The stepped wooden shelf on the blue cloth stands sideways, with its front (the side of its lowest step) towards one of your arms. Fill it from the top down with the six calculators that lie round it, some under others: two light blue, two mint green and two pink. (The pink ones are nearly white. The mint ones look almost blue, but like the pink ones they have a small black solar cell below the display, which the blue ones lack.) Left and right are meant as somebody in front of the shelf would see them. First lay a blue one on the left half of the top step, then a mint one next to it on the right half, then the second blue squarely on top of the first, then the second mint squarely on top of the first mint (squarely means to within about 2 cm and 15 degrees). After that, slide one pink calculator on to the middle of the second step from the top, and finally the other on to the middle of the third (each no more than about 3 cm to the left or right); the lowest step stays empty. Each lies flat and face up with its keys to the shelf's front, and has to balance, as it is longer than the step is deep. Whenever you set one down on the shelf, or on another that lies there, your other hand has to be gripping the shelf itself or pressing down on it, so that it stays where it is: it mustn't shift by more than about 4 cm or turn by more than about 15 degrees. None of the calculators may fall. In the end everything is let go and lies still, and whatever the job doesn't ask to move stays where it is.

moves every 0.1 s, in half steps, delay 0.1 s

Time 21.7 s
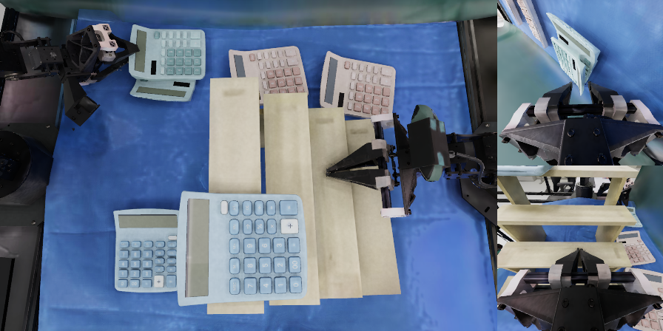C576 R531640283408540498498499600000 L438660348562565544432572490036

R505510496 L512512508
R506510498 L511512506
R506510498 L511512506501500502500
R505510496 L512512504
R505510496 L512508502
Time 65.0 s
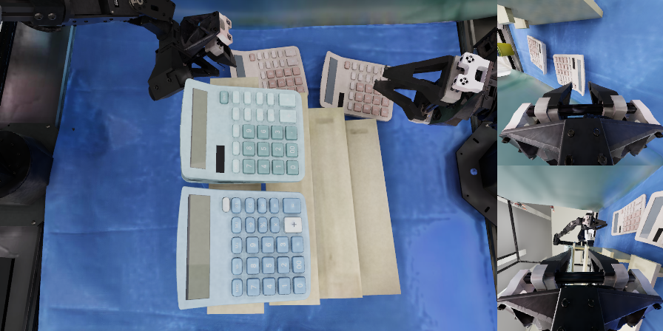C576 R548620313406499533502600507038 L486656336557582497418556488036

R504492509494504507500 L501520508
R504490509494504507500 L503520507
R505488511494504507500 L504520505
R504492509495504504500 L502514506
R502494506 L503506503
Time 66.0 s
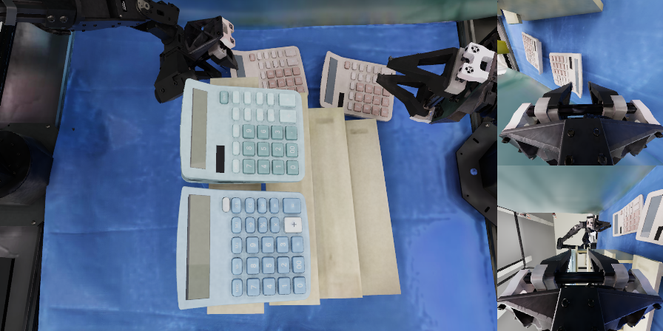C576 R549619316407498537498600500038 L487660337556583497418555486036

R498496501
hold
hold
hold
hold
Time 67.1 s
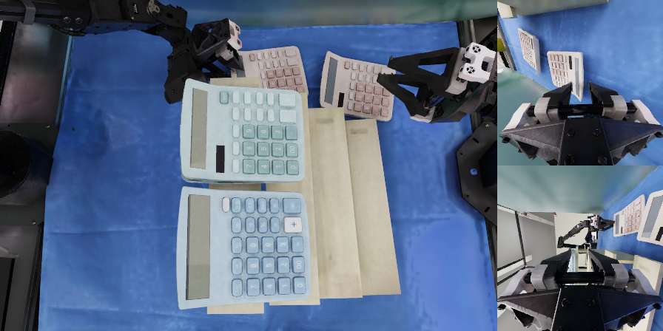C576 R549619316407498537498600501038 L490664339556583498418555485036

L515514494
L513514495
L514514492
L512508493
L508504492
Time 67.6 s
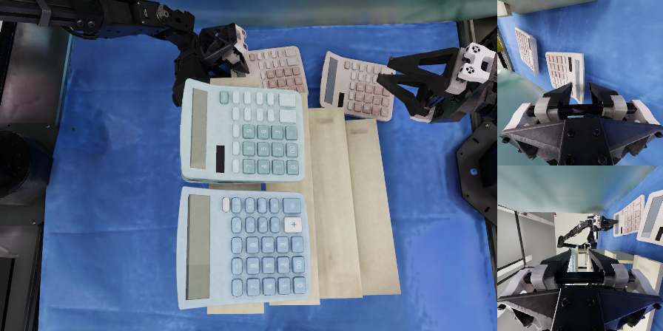C576 R549619316407498537498600501038 L492667339556583498418555485036

L503500492
L504500494
L502500495
L504500494
L502498495
L502498495
hold
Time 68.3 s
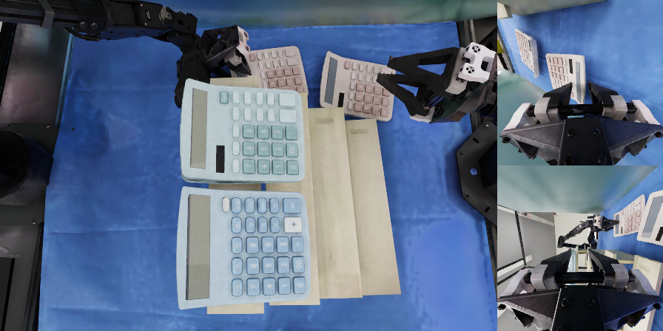C576 R549619316407498537498600501038 L493667338556583497418555485036

hold
hold
L501498497500500500464
L500500500500500500464
L500500500500500500478
L498498501500500500484
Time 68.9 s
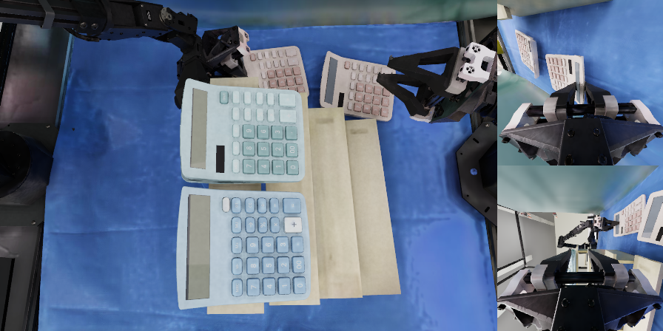C576 R549619316407498537498600501038 L493668338556583497418555486017

L500498500500500500484
L500498500500500500484
L499472503
L501444502
L515406511498518494490
L532380526500532489490
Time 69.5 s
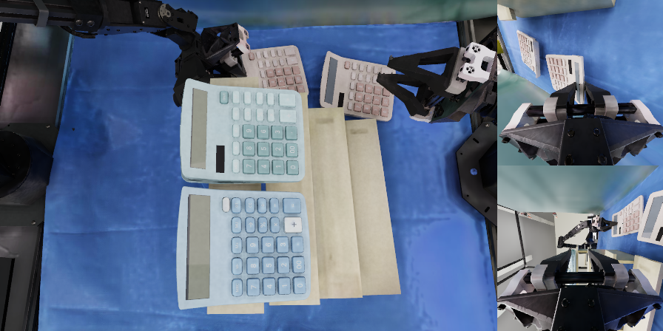C576 R549619316407498537498600501038 L493663337555583495417554486016

L545368520500536489490
L552366507502536488490
L561366490504534488490
L561366481505534487490
L564368471507534491490
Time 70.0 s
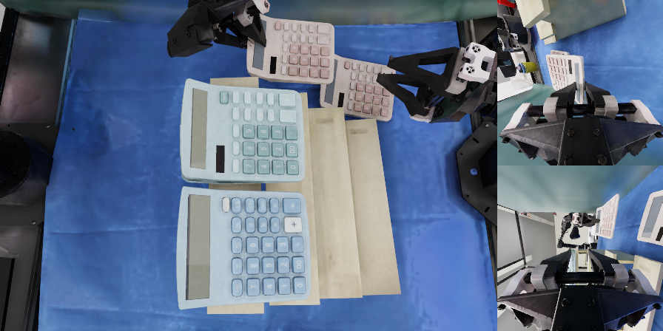C576 R549619316407498537498600501038 L504638339557579479420560507016

L561374464506536493490
L544418465502528499490
L527456471500518500490
L516484481499512503490
L512488487500508500490
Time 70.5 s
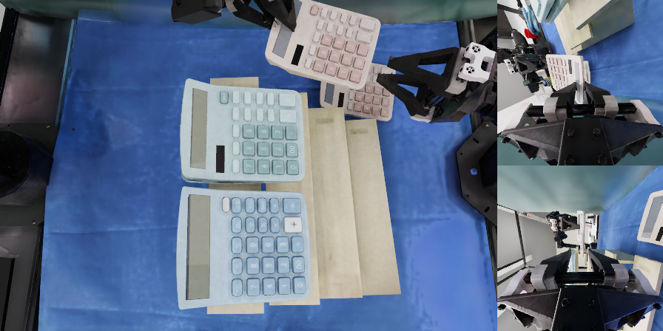C576 R549619316407498537498600501038 L513619332554579469425561525016

L510490487500506500490
L511488485500506500490
L512488482498508501490
L512490487
L508494494
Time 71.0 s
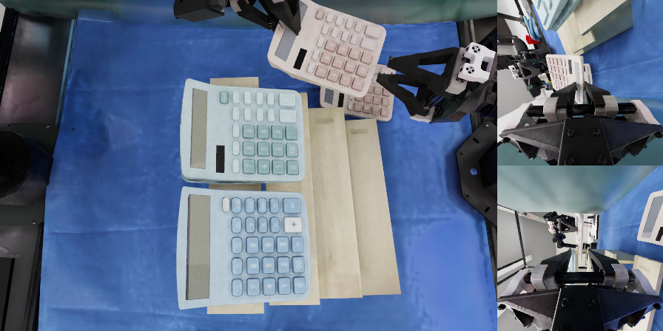C576 R549619316407498537498600501038 L514617330551580467425560528016

L507494497
L504496500
L504496500
L504496500
L504496498
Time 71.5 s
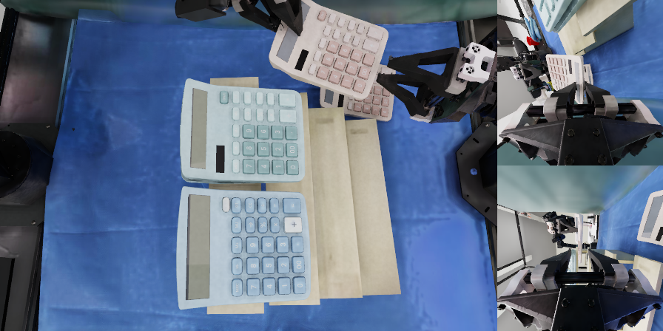C576 R549619316407498537498600501038 L515617329550580466425560529016

hold
hold
hold
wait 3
R486498508499500498500
R473496513497500497500
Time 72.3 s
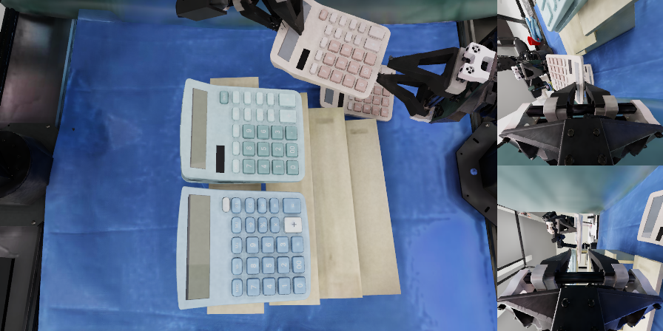C576 R549619316407498537498600501039 L515616329551579466426560529016

R468496517
R472496516497500497500
R477496514
R484496513497502497500
R486498512
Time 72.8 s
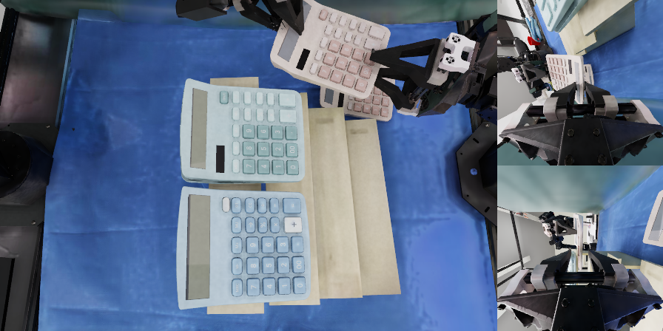C576 R543618318407500536500600499039 L515616329551579466426560529016

R487496512
R487496510497500499500
R487496510
R492498508
R499496507
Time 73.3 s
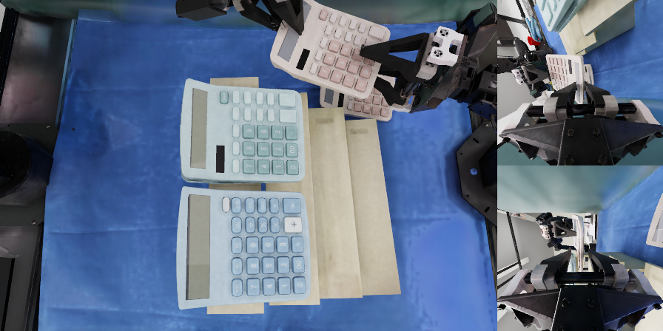C576 R540618319407503536502600498039 L515616329551579466425560529016

R500496506
R500496506
R500496506
R502496506
R502498504
hold
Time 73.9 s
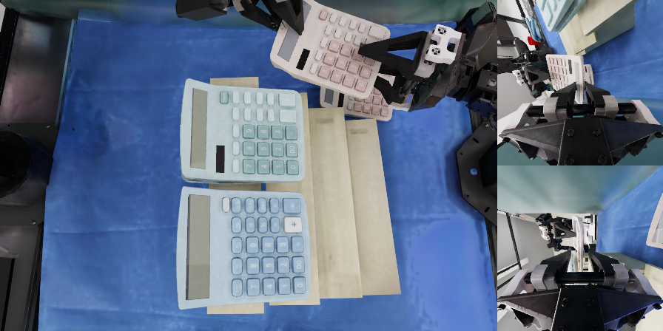C576 R540618320407503536502600497039 L515616329551579466425560529016

R501496502
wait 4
R500500500500500500462
R500500500500500500462
R500500500500500500477
R500498500500500500489
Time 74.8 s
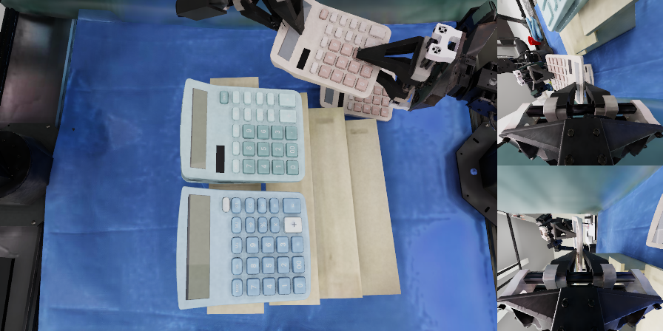C576 R540618320407503536502600497012 L515616329551579466426560529016

R500500500500500500489
R500498500500500500490 L498504501
L498502501501500502514
L498500501501500502514
L498500501501500502512
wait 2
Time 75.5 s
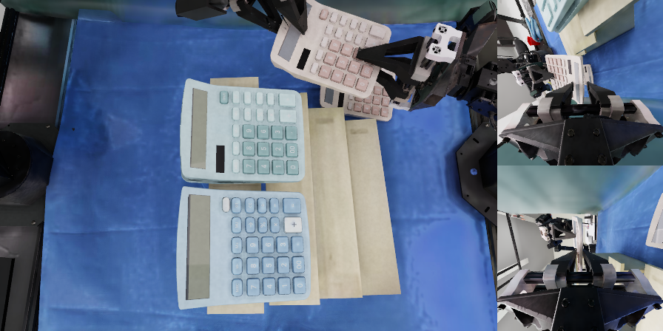C576 R540618320407503536502600497012 L515616329551579466425560529029

hold
L493490505
L488480507
L478466515
L471452523
R517486482500500506490 L463450511496498495500
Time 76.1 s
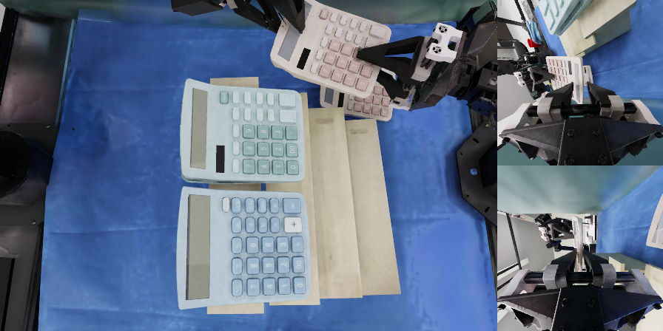C576 R540617320407503536502600497012 L514615329549580465425559529030

R534468467503498512490 L461458488491500495500
R548464450503494514490 L466474471490502496470
R555468445501494513490 L471490467488502498470
R557474444501494513490 L474496468488502498484
R537492459500494506490 L482496477492502497500
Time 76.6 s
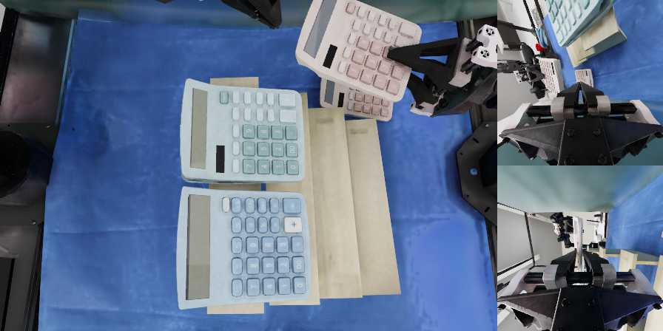C576 R548607314407491536490599499012 L508608326551576460426563526000

R525516451500486500490 L481494475492502497500
R522532437500480494490 L476492469490502498500
R523540419500474494490 L475492465488502498500
R516534439500480494490 L481494475491502499500
R505546444501480487490 L482498473491502499500
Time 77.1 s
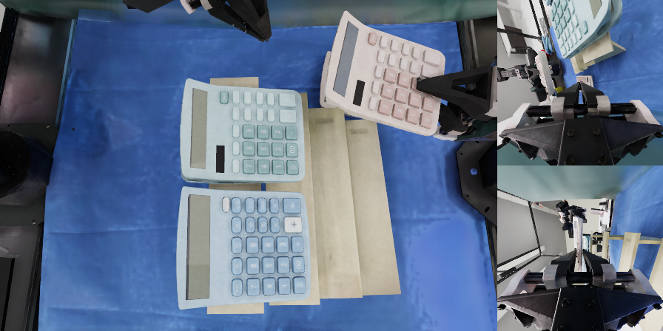C576 R554607301404487524486599498012 L504607320551573455428565523000

R501556444504480479490 L479500465488504498500
R497562434505476476490 L478502462487504499500
R489562427506474478490 L479502459487504499500
R481562428507476480490 L478504457485504500500
R479560429508478482490 L478502457486504497500
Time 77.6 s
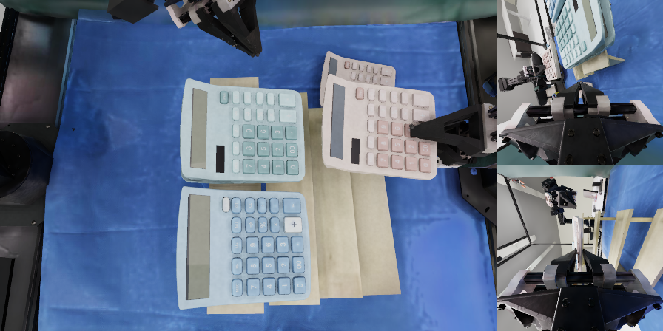C576 R552614288400496508496600498012 L501606314551569448428567519000

R488544455505486487490 L483502470491504499500
R484528466504494494490 L488512477494502500500
R475520471504498498490 L491522478494502500500
R471514460504494500490 L492526480494502500500
R476512467503494503490 L493524483
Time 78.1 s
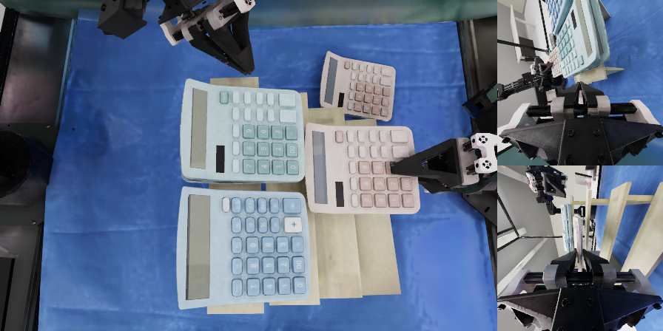C576 R548621279400502500502600500012 L499608309550566444429569517000

R485508478 L495516487
R486508482 L494514490
R486506482 L494514492
R488508481501498502490 L494514492
R489506483 L494514492
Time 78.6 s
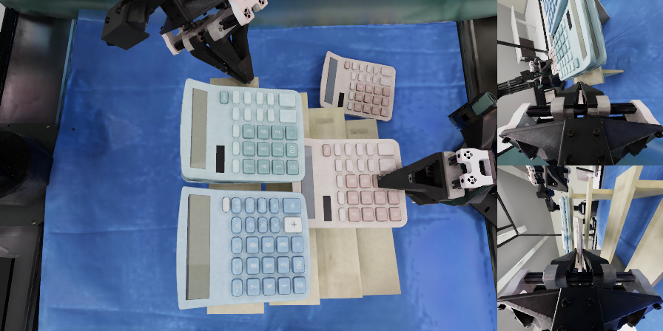C576 R544622275400500499500600500012 L498611307550565443429569517000

R487504484500498504490 L494516492
R488504486 L496514491
R491504489 L495514493
R498504490 L495514493
R501506493 L495514493
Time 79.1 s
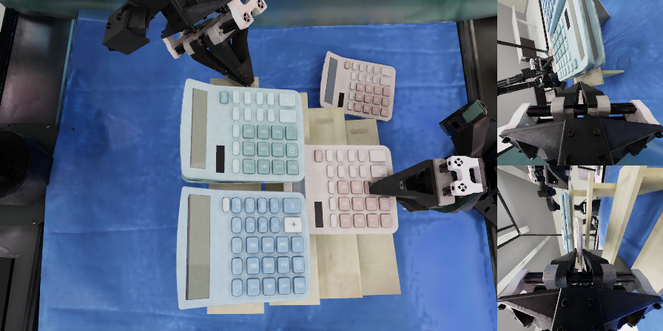C576 R541622273400498500498600500012 L499612307551565443430570516000

R501504493 L495512493
R502504495 L493512494
R502506495 L495514493
R503504497 L495512493
R503504497 L495512493
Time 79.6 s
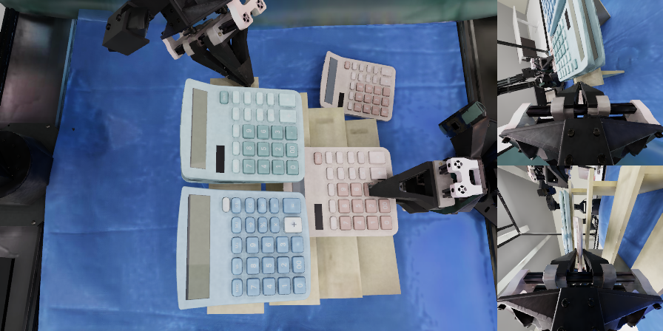C576 R541622272400497499497600500012 L499612307551564443430570516000

L496512495
L496512495
L496512495
R502502504 L497510497
R502504504 L496510495
R502502504 L496512495
L496510495
L497510497
R488506507500512494490 L497510497
R476506514499528487490 L497510497
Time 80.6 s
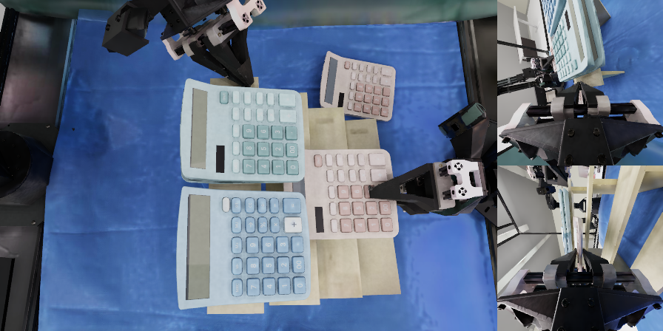C576 R541623272400498500498600500012 L498612307552564443430570516000

R465502510496536484490 L497510497
R461500505493536483490 L497512497
R461502510493538483490 L497510497
R465502510494534485490 L497510497
R473504507495526489490 L497510497
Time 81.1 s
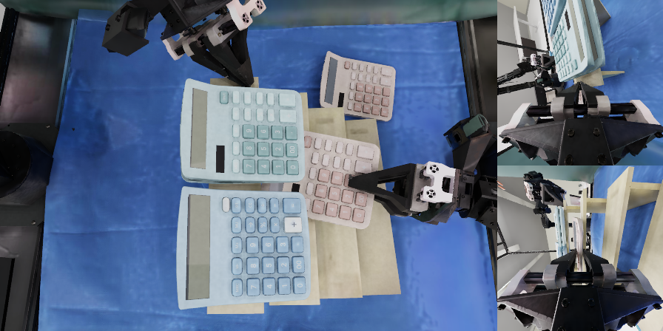C576 R535624276404510526510600498012 L498612306552564443430570516000

R477506503497514493490 L497510497
R480506499498506496490 L496512495
R480508499 L497510497
R478506498 L497512497
R478506498 L497512497
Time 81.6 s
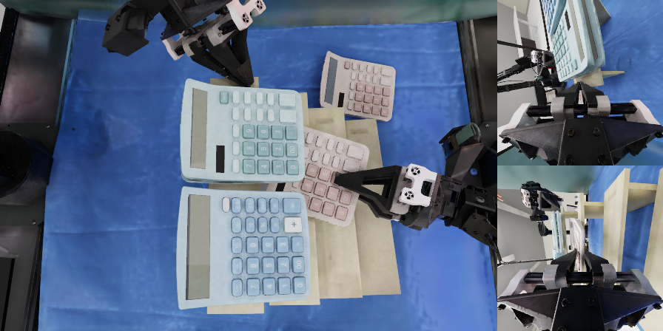C576 R531625277407513534513599496012 L498612306552564443430570516000

R481506497 L497510497
R488504496 L497510497
R492502497 L497510497
R492502497 L496512495
R494502496 L496512495
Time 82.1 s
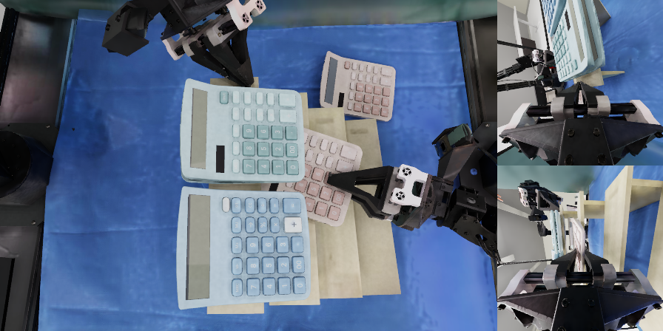C576 R529625277407513534513599496012 L498612306552564443430570516000

R495502498 L497512497
L497510497
L497510497
L496512495
L497510497
R500502496499490503490 L496512495
R500500494500480506490 L497512497
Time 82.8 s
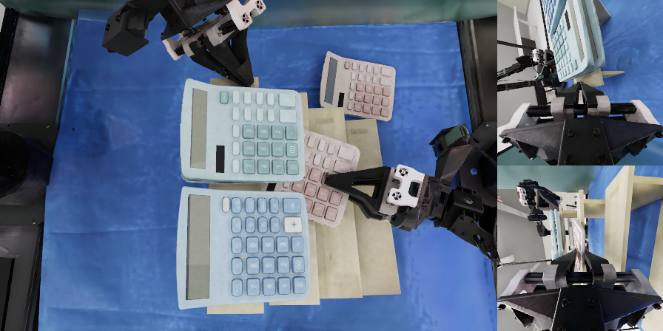C576 R528625276407514533513599495012 L498612306552564443430570516000

R501502491504470509490 L497510499
R502500490505466511490 L497510497
R504500490505466511490 L497510497
R505498487505466511490 L497510497
R506500489505472511490 L497512497
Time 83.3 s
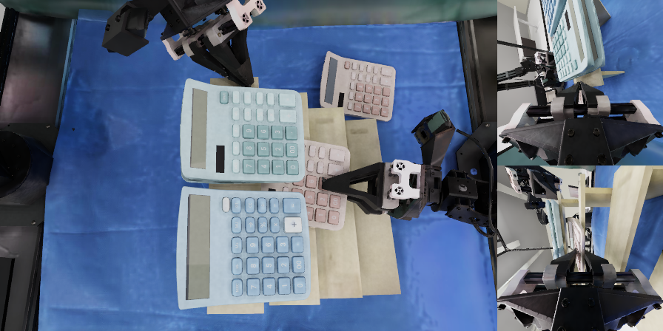C576 R526626275401507513507600498012 L498612306552564443430570516000

R506500489504476509490 L497510497
R508500492502484506490 L497510497
R507498495502490504490 L497510497
R508498494 L497510497
R507498497 L497510497
